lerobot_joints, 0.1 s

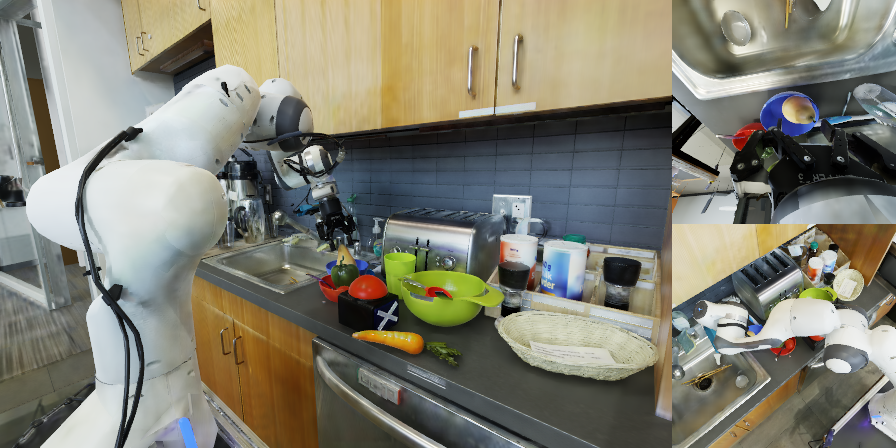R joints 21 53 11 -64 -28 103 138, 676 259 97, -1 -36 -93, 98 -19 6, 71. Camera -118 -438 382, 73 66 -19, 67 -74 -4
{"j1.pos": 20.6, "j2.pos": 52.6, "j3.pos": 10.6, "j4.pos": -63.8, "j5.pos": -27.8, "j6.pos": 102.9, "j7.pos": 138.4, "grip.pos": 81}

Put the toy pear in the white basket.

{"j1.pos": 20.3, "j2.pos": 51.7, "j3.pos": 10.6, "j4.pos": -65.5, "j5.pos": -27.7, "j6.pos": 104.4, "j7.pos": 138.3, "grip.pos": 81}
